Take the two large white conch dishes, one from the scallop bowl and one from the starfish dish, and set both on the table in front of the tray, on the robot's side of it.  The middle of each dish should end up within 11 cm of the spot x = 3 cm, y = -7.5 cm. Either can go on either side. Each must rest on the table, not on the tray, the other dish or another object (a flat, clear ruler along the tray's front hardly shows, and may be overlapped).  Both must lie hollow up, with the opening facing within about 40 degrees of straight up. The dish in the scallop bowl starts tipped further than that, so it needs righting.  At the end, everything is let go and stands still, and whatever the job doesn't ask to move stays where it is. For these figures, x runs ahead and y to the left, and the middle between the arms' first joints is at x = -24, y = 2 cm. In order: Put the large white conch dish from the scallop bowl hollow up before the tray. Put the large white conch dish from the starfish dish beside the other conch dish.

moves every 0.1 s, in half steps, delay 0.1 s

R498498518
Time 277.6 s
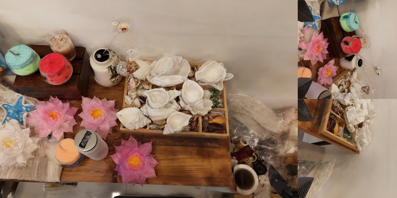C569 R592659265479559578597504523103e583616135 L401626269533559574592497461103e413633168

R493494535
R480484570502498500489e575542557
R471480593502498500489e591558587
R460478614497504495480
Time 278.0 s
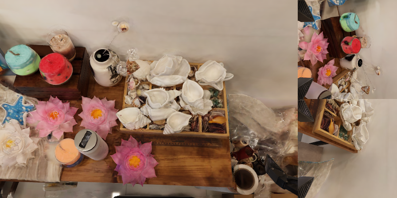C569 R591658274479560577597506522099e590623144 L401626269533559574592497461103e413633168

R448474630491512493484
R426456643491512493479
R417456650489518492486e528554795
R407468649480522487480e553500784
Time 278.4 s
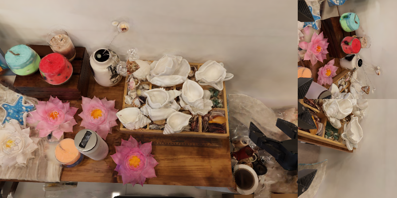C569 R583658291486565574599505514080e598641173 L401626269533559574592497461103e413633168

R383468659472526484486e551468800
R360470662465530479480e563422816
R349482657455534476485e584348837
R348504636446538468486e575274848
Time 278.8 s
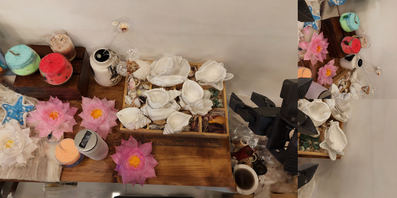C569 R565652313489566574599510506056e603641205 L401626269533559574592497461103e413633168

R369530615439546459492e526230837
R393552604436556453495e463194822
R415562605435566445500e393200792
R449562608442572437500e349222748
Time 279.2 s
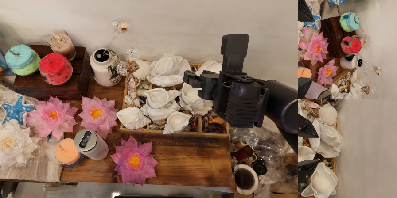C569 R530648325484577562599516506045e603623241 L401626269533559574592497461103e413633168

R472546613455572433500e313252698
R499520611472564438500e317292642
R506488602489550448500e334344588
R504466573504528470500e392408537
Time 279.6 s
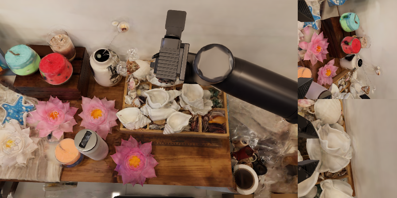C569 R517659336517592536597491478045e582597268 L401626269533559574592497461103e413633168

R490480531503510490500
R495498509
R495500503
hold
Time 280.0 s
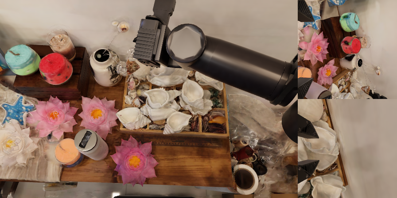C569 R516656342528589535594483469045e569587272 L401626269533559574592497461103e413633168

hold
hold
R506516503
R511534508
R520554513498498500500
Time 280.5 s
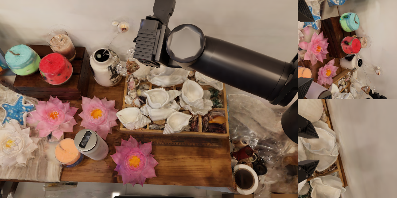C569 R516657343528589536594483470045e569587272 L401626269533559574592497461103e413633168

R526566518e496506499
R524556515e492502499
R520538515
R509522511500500500460
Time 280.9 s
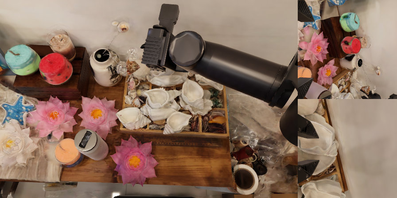C569 R520668346527590535594483471045e568589272 L401626269533559574592497461103e413633168

R505518505500500500460
R504510501500500500465
R500508498500500500484
R500504498500500498494
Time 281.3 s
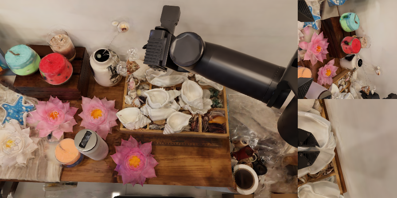C569 R521670347527590536594483471007e568590272 L401626269533559574592497461103e413633168

R500504498500500498494
R502502498500500500494
R502502498
R502494498
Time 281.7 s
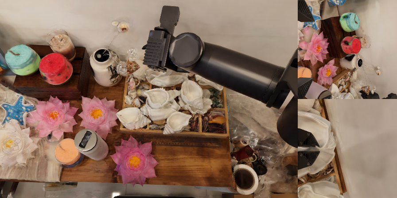C569 R521670347527589536594483471007e568590272 L401626269533559574592497461103e413633168

R503484496
R505460495
R507436495e522458505
R509418491e532446504
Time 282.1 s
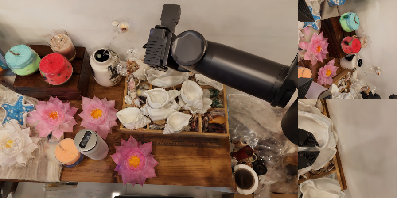C569 R521666346527590535594483471007e570588272 L401626269533559574592497461103e413633168

R516408488
R516424484
R512438486
R507466491e514468498
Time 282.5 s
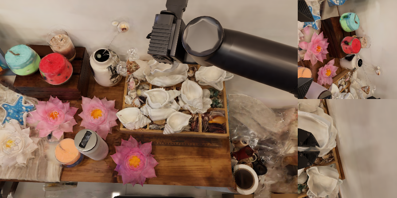C569 R524652342528589535594482471007e576579272 L401626269533559574592497461103e413633168

R502484500e502476500
R504494503
hold
hold
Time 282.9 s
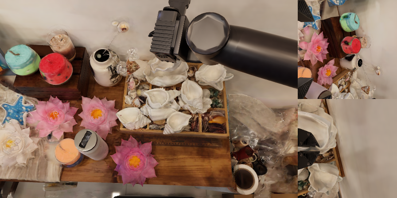C569 R525649342527589535594483471007e579576272 L401626269533559574592497461103e413633168

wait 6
R506492487502500502494
R512488473503498505494
R520484446505494507494
R521484422507490509494e584468473
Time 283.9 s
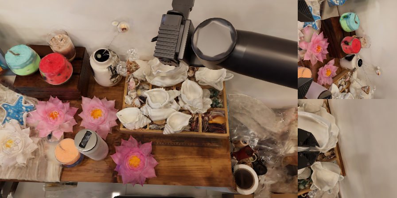C569 R526647338525589538595486471007e584575270 L401626269533559574592497461103e413633168

R521492394511488512494e596472463
R525496380512486512494
R520514368510484514494
R516522367510486514494
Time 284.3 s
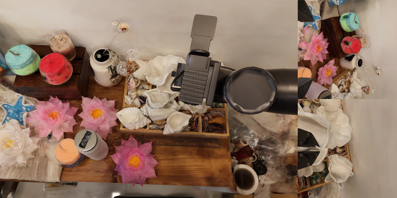C569 R530645318514587547598496478007e602573263 L401626269533559574592497461103e413633168

R513540362508486513494
R511550364506484513494e554536457
R511566366504486513494e546548460
R511574374506486513494
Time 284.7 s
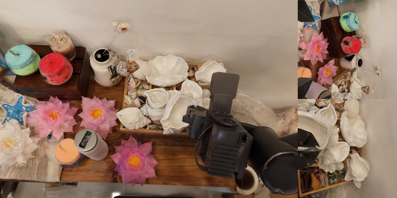C569 R532650294500582557599508489007e615580254 L401626269533559574592497461103e413633168

R511596380504486513494
R512612387502488512494
R510618411499490510494
R513618433497492506494e521576438
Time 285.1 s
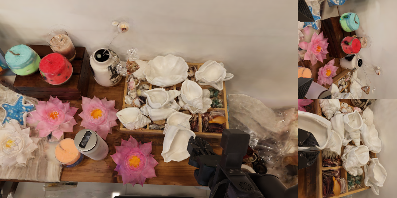C569 R532665275485576564598520500007e621595245 L401626269533559574592497461103e413633168

R511596461e511562453
R510584473
R499556490
R497540494
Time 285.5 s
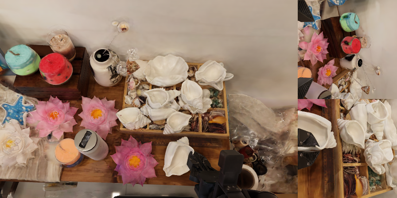C569 R534683269482576563598521502007e623605238 L401626269533559574592497461103e413633168

R497524495
R499516496
R497506495500498500524e504508488
R497502495500500500524e506506489
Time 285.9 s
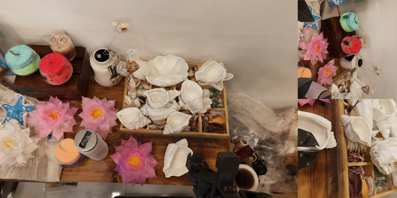C569 R534687269482576563598521502007e622608238 L401626269533559574592497461103e413633168

R501502496498500500520
R501504494498500500508
R503502496
R501504496
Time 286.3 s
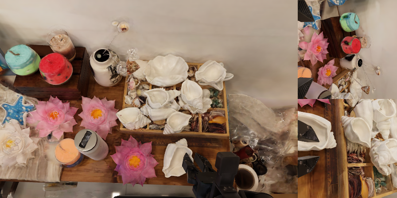C569 R534686269482575563598521503029e622608236 L401626269533559574592497461103e413633168

R501504496
R501504496
R501504496
R501504496
R501504494
R501504496
R501504496
R501504496
R501502496
R500502498
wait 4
R503490496500500500509
R505476495500500500509
R514452498500500502507
R520436503498502502500
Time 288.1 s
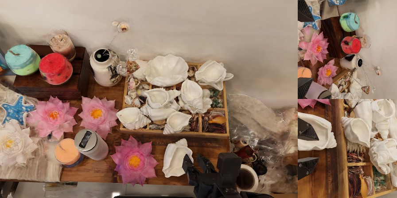C569 R534685268482576563598521502035e623608236 L401626269533559574592497461103e413633168

R536430529494508501500
R547430555492512501500e548428456
R558430593492514501500e545424452
R561436611492516503500
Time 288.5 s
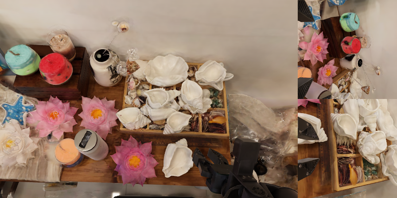C569 R542673272485582556598521495038e632595230 L401626269533559574592497461103e413633168

R561440630494518503500
R562450634494518501500
R557458639494516501500
R554466637492516501500
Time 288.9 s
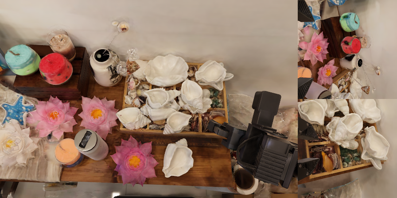C569 R554666293489587548596522482038e635584228 L401626269533559574592497461103e413633168

R547474638490516501500e475492551
R544478637490516501500e467502560
R532490616490516501500
R525496598490514501500
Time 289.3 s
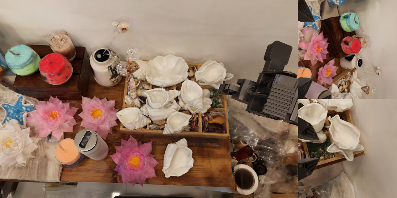C569 R563662319494591541593520470038e630581237 L401626269533559574592497461103e413633168

R516496575492510501500
R511494564496508499500
R507496539
R503498525498502500500
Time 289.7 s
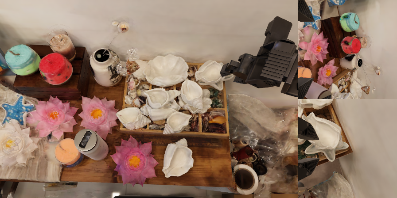C569 R566662332496593536591518463038e624580246 L401626269533559574592497461103e413633168

R500498512e493510505
R499496508e498510502
hold
hold
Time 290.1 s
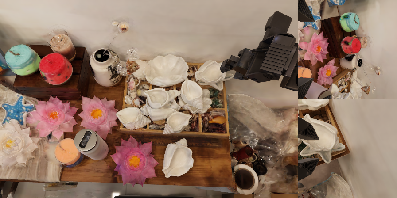C569 R566661335496593535591518462038e622581247 L401626269533559574592497461103e413633168

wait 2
R499516506
R498532512500502500500
R498550516
R498560518498504500500
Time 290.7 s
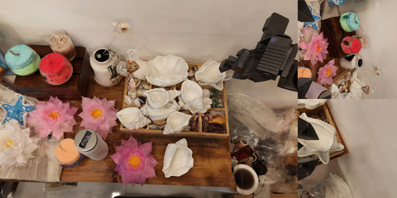C569 R566664336496593536590519461038e621582248 L401626269533559574592497461103e413633168

R498554516
R499542510
R501528506500500500462
R499520504500500500462e496516501
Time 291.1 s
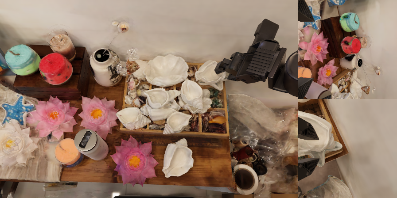C569 R566674340497593536590519460033e618586252 L401626269533559574592497461103e413633168

R500510502500500500472
R498504500500500500491
R500502500500500500494
R500502500500500500494
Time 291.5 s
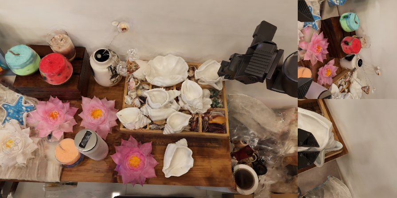C569 R566675340497593536590518460007e617587252 L401626269533559574592497461103e413633168

R502494498500500500494
R502484498
R507456495
R511430495
R513420494
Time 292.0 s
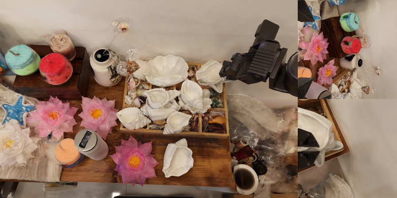C569 R567671338497594534590517460007e619586251 L401626269533559574592497461103e413633168

R510424487
R505454491
R500478502e507504493
R500494502e500510498
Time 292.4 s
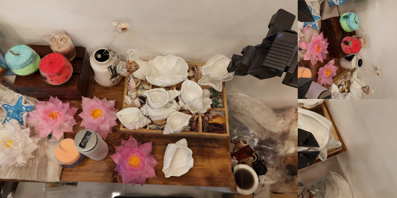C569 R569661336497594535590518460007e622582247 L401626269533559574592497461103e413633168

hold
hold
R502496502
R502496502
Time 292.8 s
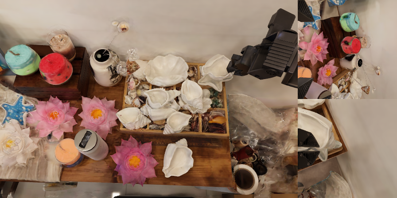C569 R568660336497593535590518460007e623583246 L401626269533559574592497461103e413633168

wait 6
R500494484502498498494
R502492468506496499494
R503490438510492497494
R502492413510490497494
R496500384512486498494
